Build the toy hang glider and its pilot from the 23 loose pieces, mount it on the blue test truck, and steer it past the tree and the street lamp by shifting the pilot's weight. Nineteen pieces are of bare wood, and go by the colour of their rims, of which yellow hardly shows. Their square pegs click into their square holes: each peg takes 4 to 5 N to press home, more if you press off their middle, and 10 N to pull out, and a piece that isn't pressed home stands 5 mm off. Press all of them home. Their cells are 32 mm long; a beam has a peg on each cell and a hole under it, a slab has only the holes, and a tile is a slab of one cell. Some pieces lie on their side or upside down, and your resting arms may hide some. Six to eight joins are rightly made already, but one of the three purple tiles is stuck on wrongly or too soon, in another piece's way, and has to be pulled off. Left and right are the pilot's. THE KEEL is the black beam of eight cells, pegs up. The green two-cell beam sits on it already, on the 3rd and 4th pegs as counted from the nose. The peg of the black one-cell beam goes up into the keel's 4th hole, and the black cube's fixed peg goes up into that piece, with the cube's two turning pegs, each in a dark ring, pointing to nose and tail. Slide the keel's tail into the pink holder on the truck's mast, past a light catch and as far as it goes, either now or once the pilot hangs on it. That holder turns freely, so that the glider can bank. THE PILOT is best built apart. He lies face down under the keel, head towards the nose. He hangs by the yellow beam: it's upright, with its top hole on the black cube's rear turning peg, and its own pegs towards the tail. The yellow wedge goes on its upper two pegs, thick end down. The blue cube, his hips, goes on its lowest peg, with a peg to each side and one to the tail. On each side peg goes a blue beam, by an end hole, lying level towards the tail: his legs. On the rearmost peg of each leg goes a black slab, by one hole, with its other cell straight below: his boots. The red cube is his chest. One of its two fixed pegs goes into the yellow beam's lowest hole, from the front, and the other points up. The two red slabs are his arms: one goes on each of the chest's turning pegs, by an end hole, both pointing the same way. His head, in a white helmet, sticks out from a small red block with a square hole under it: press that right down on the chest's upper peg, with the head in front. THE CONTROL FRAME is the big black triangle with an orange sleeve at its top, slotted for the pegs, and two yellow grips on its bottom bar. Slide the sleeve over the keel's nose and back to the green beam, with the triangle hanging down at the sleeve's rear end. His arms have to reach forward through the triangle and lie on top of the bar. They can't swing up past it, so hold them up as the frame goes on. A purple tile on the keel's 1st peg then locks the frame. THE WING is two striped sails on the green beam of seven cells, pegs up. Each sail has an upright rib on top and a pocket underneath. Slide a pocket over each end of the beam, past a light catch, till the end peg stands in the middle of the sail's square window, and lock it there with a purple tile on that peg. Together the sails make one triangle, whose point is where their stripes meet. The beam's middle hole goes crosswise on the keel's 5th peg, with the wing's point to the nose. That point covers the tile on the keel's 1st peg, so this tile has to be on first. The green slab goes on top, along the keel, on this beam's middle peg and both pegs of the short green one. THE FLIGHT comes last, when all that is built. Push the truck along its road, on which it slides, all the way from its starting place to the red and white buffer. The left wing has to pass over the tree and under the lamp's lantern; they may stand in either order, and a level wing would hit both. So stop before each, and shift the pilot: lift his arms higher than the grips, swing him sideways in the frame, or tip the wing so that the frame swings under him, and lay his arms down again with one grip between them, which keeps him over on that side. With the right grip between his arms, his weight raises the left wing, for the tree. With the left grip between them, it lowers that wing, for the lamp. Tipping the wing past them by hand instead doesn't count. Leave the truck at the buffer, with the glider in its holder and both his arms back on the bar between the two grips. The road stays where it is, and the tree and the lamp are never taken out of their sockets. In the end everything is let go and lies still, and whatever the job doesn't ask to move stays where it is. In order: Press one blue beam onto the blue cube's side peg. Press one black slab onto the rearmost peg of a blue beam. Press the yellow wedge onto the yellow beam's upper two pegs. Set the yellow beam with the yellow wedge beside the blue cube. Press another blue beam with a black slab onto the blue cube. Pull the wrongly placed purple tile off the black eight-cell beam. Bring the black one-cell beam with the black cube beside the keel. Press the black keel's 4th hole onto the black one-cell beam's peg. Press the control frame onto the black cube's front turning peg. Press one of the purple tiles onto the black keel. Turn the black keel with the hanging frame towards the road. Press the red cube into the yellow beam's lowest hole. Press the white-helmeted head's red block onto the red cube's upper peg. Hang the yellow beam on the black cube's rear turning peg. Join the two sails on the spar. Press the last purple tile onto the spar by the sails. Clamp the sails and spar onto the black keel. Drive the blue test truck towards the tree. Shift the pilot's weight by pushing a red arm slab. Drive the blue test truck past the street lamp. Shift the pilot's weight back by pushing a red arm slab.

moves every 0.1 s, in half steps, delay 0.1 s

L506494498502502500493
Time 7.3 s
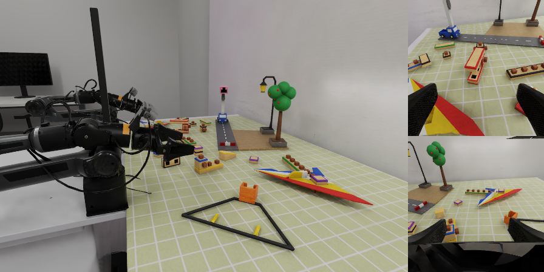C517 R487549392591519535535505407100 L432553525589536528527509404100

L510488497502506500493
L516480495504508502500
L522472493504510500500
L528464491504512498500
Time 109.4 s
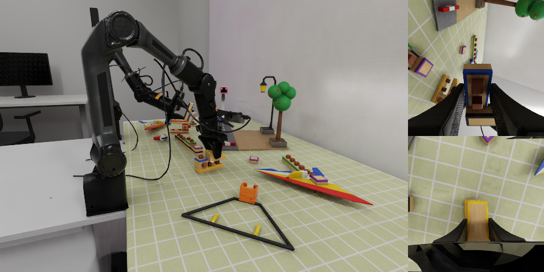C517 R506570422518597514554502416031 L485546467588530463536407510031

R493510510
R493514510
R496512506
R498508504
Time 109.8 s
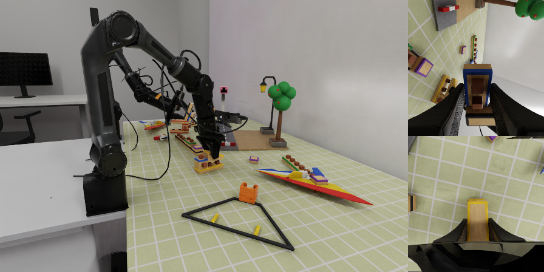C517 R505571424518597514554502416031 L485546467588530463536407510031

R500506502
R500506500
R502506500
R502506500
R502506500
R500506500
R502506500
R500506500
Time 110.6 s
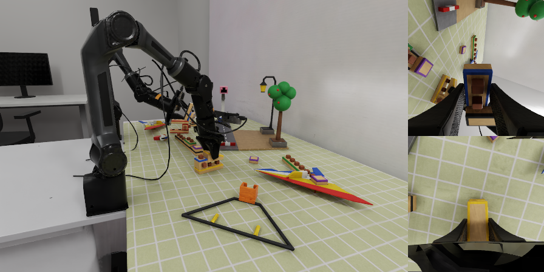C517 R505571424519597514554502416031 L485546467588530463536407510031

R500506500
R500504502
R500504502
R500504500
R500504500
R500504500
R500504500
R502504500
R500504500
R500504500
R500504500
R500504502
R500504502
R500504502
R500504500
R500504500
R500506500
R500504500
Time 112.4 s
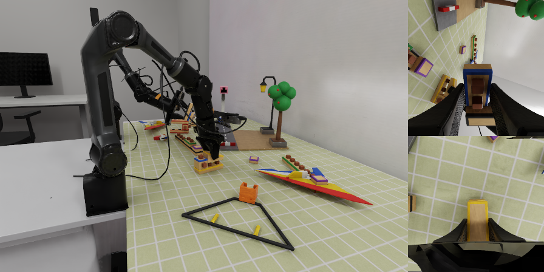C517 R505571424519597514555501416031 L485546467588530463536407510031

R500504500
R500504500
R500504500
R500504500
R500504500
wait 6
R498502500
R498502500
R500500502
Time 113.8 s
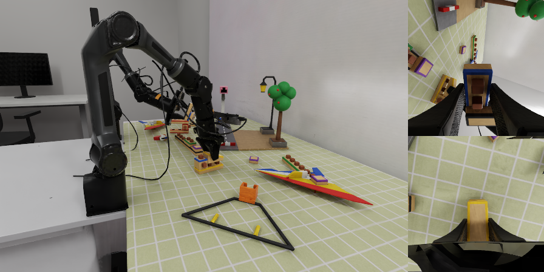C517 R505572424519597514555501416031 L485546467588530463536407510031

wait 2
R502500500
R502500498
R502504498
R502506500
R502508500
R502508498
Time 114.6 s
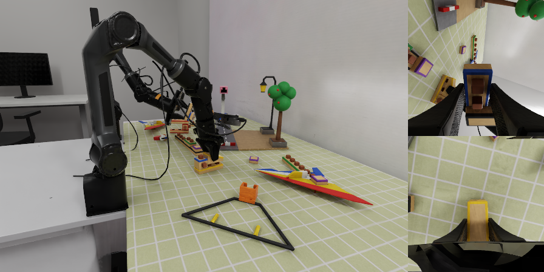C517 R505573424519597514555501416031 L485546467588530463536407510031

R502506498
R500506498
hold
hold
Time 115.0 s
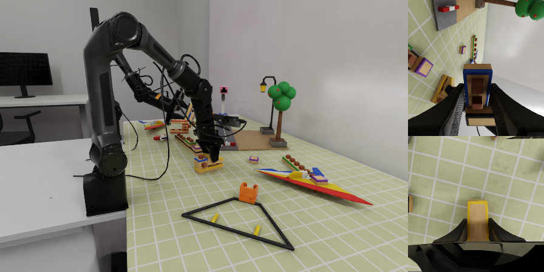C517 R505574424519597514555501416031 L485546467588530463536407510031

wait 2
R489520489494500508490
R477538481489500515490
R465552472485500521490
R452568461479500527490
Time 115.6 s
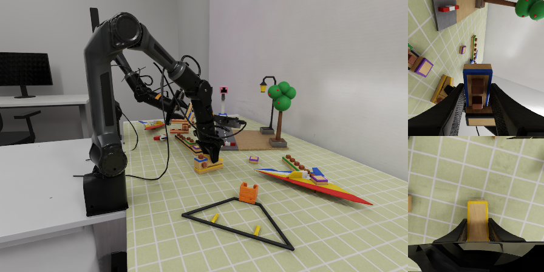C517 R505575424519597513555501416031 L485546467588530463536407510031

R446568457478500529490
R440568455476500531490
R446560459478500529490
R446558459479500527490
R446558459479500527490
R446558459481500527490
R469534476489502515490
R492510494498502504490
R504498502502500498490
R510490507504500496490
R508494504
R506496502
R506496502
R506496502
R504496502
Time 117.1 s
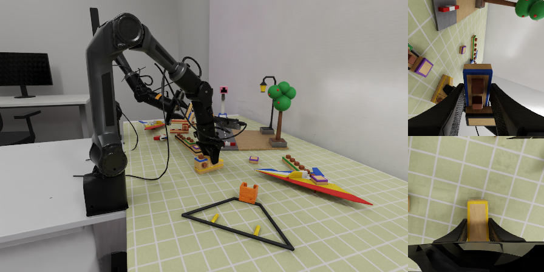C517 R505576424518597513555501417031 L485546467588530463536407510031

R504496502
R504496502
R504496502
R502496502
R502496502
R502496502
R502496502
R502496502
R502498502
R502498502
R502496502
R502498502
R502498502
R502498502
R502498502
R502498502
R502498502
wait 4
R502498502
R502496502
hold
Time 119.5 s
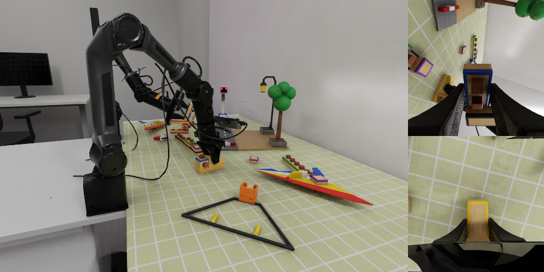C517 R505575424519597514555501417031 L485546467588530463536407510031

hold
R498500498500500500518
R498500498500500500518
R498500498500500500515
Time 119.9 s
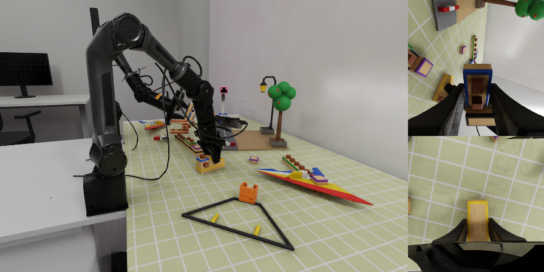C517 R506575425519597514555501417040 L485546467588530463536407510031

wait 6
R498502498
hold
hold
hold
R494474498
R490448495
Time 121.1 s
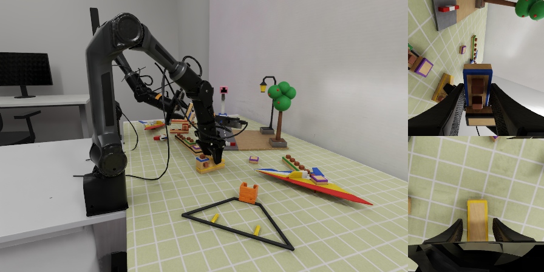C517 R506575424519597514555501417048 L485546467588530463536407510031

R494438498496500508514
R500442502491500514514
R510464509485500521508
R514486509481500525500
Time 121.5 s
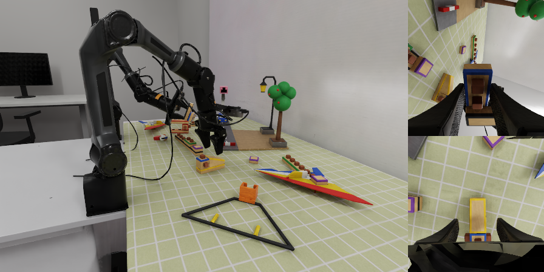C517 R506565425517598513555501417061 L485546467588530463536407510031

R512504507481500525500
R506512502485500521500
R504516502489500515500
R504518502491500512500
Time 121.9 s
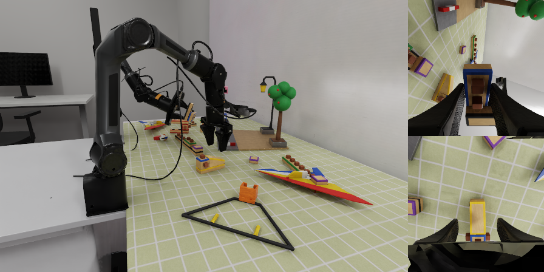C517 R508565426506600505555501416062 L485546467588530463536407510031

R504518502491500510500
R504516502491500510500
R502512502494500508500
R498506500496500506500
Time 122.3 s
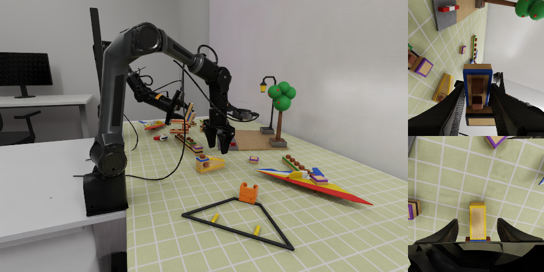C517 R510567427502600502555500416062 L485546467588530463536407510031

R498504500
hold
hold
hold
hold
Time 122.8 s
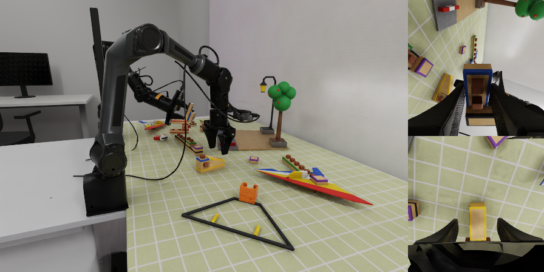C517 R510568428502600501555500416062 L485546467588530463536407510031

hold
hold
hold
hold
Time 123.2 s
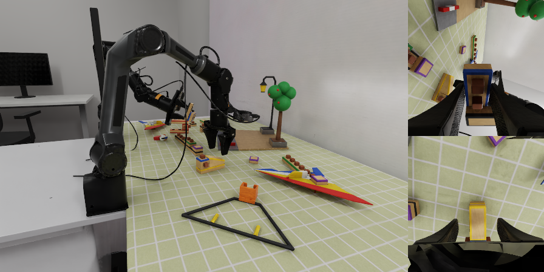C517 R510568427500600500555500416062 L485546467588530463536407510031

hold
R500506500
R502512500
R504516502502500498500
R504520502
R504522502
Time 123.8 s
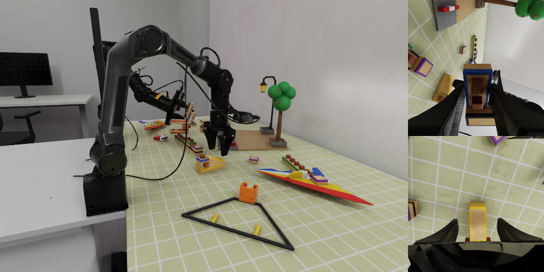C517 R510569427500600500555500416062 L485546467588530463536407510031

R504522502502500496500
R504522500
R502522500
R502524500
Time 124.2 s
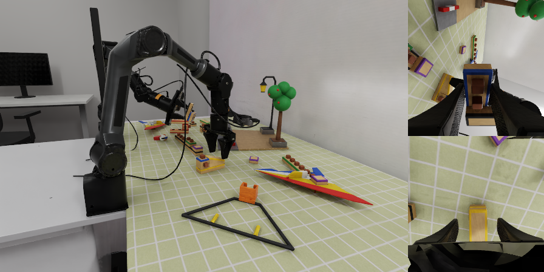C517 R510572428501600501555500417062 L485546467588530463536407510031

R502524500
R502524500
R502524500
R500520500
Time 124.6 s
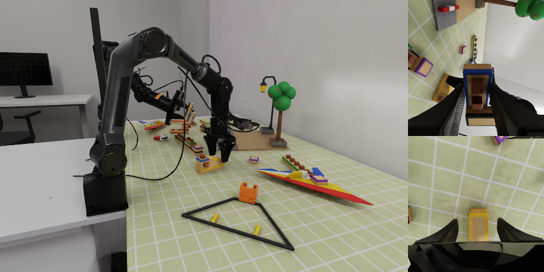C517 R510575428501600501555500417062 L485546467588530463536407510031

R500520500
R500520498
R500522500
R502524500
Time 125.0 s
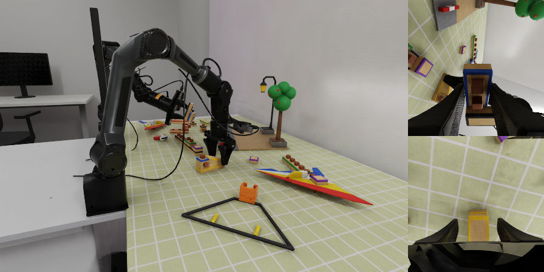C517 R510577428501600501555500417062 L485546467588530463536407510031

R502524500500500500500
R500518500
R500510498
R500506498
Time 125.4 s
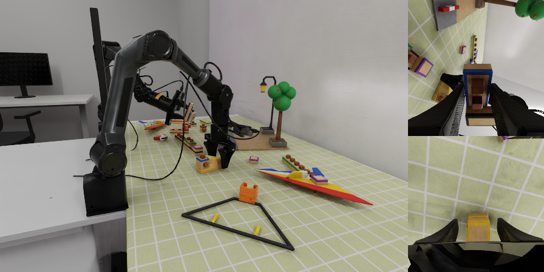C517 R510580428501600501555500417062 L485546467588530463536407510031

R500506498
R500506498
R500506498
R500506498
R500504498
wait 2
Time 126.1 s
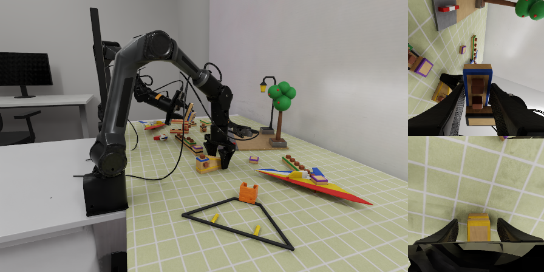C517 R510581428501600501555500417062 L485546467588530463536407510031

hold
R498504498
R498506496
R498504498
hold
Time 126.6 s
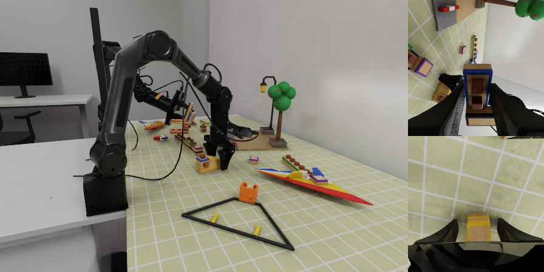C517 R510581427501600501555500417062 L485546467588530463536407510031

hold
hold
R502500500500500500460
R500500500500500500460
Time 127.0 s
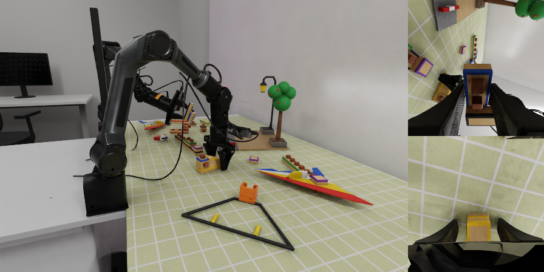C517 R510582427501600501555500417055 L485546467588530463536407510031

R500500500500500500460
R500500500500500500470
R502500500500500500470
R500500500500500500470
